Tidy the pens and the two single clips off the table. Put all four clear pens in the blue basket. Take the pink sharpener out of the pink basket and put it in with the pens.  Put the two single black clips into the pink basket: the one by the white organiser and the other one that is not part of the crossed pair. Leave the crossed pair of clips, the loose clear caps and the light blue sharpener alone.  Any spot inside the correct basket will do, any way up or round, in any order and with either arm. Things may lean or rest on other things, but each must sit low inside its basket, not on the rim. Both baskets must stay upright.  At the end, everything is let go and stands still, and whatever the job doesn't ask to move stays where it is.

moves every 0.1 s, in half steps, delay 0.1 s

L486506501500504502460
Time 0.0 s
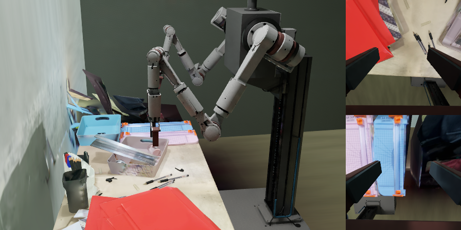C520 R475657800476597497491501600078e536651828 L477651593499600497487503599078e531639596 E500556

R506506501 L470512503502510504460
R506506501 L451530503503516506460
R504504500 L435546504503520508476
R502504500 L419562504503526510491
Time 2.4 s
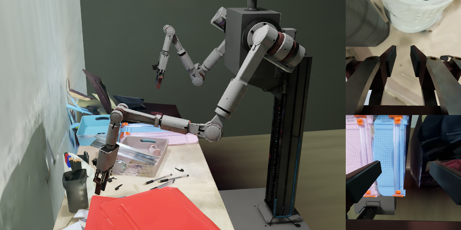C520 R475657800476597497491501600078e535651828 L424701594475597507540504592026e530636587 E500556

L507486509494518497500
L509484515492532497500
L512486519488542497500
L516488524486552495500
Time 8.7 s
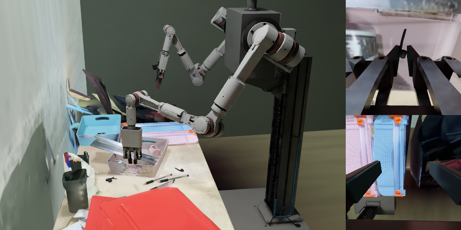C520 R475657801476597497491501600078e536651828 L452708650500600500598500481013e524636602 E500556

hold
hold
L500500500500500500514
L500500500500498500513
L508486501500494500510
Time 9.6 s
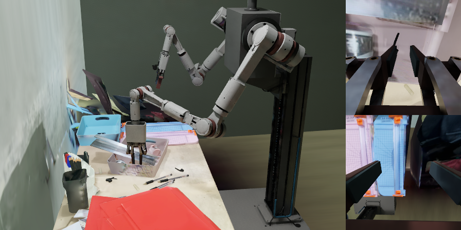C520 R475657801476597497491501600078e536651828 L458701651500600499600500493024e527639603 E500556

L585426510500454502500
L601442512502446500500
L609456515502442500500
L617494513500440498500
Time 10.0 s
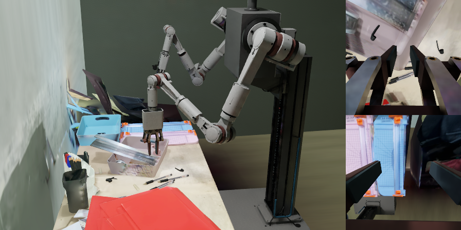C520 R475657801476597497491501600078e536651828 L477687652500600499595501532024e538647606 E500556

L617522514502438500500
L605542514502448500500
L589552513502458498500
L554554505500474498500
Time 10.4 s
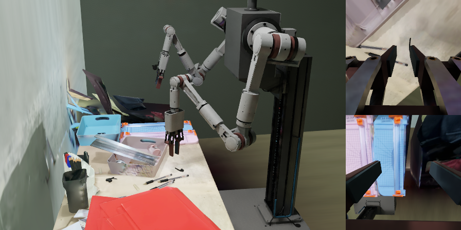C520 R475657801476597497491501600078e535651828 L499692654499600499572501569024e558658612 E500556

L528556503500488498500
L510542501
L506530499
L502514498
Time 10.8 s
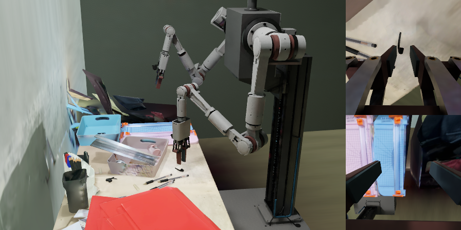C520 R475657800476597497491501600078e535651828 L505702656500600500566500575024e568661612 E500556

hold
hold
hold
L501510494500502500500
L501518488
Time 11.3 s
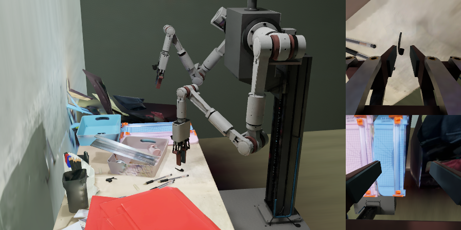C520 R475657800476597497491501600078e535651828 L505703655499600500566501575024e569661611 E500556

L501524488
L501526492
L502522496500502500500
L502516498
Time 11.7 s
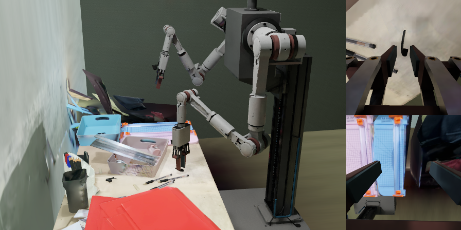C520 R475657800476597497491501600078e535651828 L505708653499600500567501575024e571662609 E500556

L502514498
L500514500
L500508500
hold
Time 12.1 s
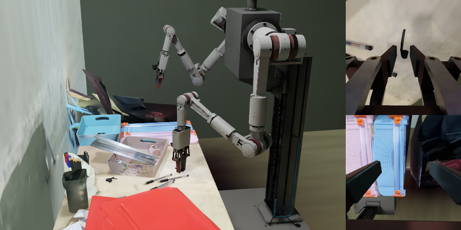C520 R475657800476597497491501600078e535651828 L505710653499600499567501574024e572662608 E500556

hold
hold
L502500500500500500484
L502500500500500500484
L500500500500500500489
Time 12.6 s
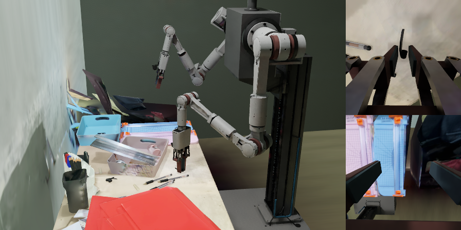C520 R475657801476597497491501600078e535651828 L505710654500600500567500574016e572662608 E500556

L500500498500500500495
L500500500500500500495
L500500500500500500495
hold
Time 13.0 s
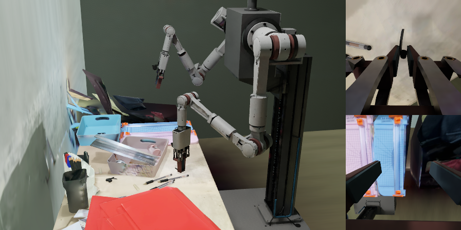C520 R475657800476597497491501600078e535651828 L505710653500600500567500574014e572662608 E500556

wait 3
L500484500
L500468500
L493444509500494500490
L484424515500488502490
L462422540502466502490
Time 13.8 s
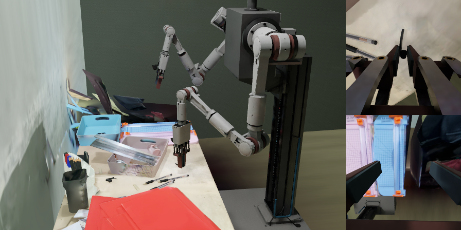C520 R475657800476597497491501600078e535651828 L505700654500600499564501577014e567660615 E500556

L441424565502446500490
L432440578502438500490
L428456581502434502490
L430466581502436500490e435456570
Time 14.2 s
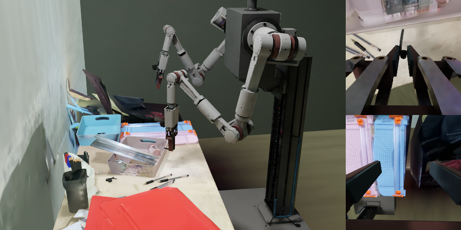C520 R475657800476597497491501600078e535651828 L491687668500600499521501598014e555654634 E500556

L430472579502436500490e432452554
L428478575500436502490
L430484577500434500490
L430492579500434500490e410442495
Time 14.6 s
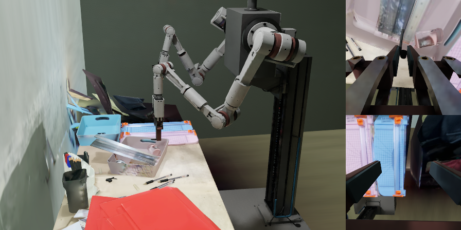C520 R475657800476597497491501600078e535651828 L476683686500600500469500595014e541643646 E500556

L427496571498436502490e403434484
L425508567500436500490
L427520569500434500490
L440548552498448500490e428426493
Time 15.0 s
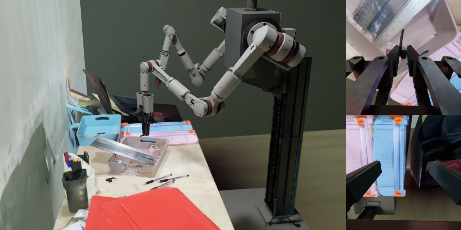C520 R475657800476597497491501600078e535651828 L460686702500600500425500567014e524630645 E500556

L448570533498462502490e446436497
L471572511498480502490
L491570493
L498556496
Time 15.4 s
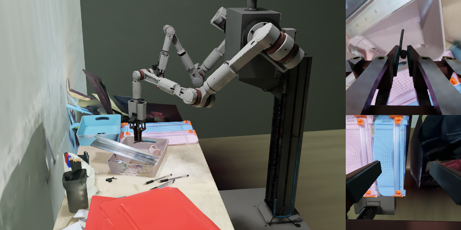C520 R475657800476597497491501600078e535651828 L453700706499600500415499553014e516621645 E500556

L503544494
L500532496
L500526498e494496497
L500514500e494494495
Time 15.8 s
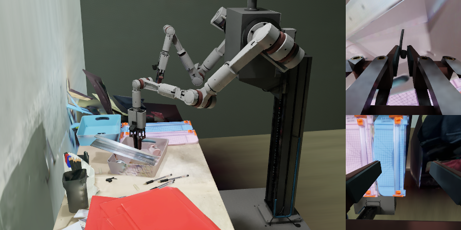C520 R475657800476597497491501600078e535651828 L453708706499600500415500553014e517622645 E500556

hold
hold
hold
L500498500500500500519
L500498500500500500519
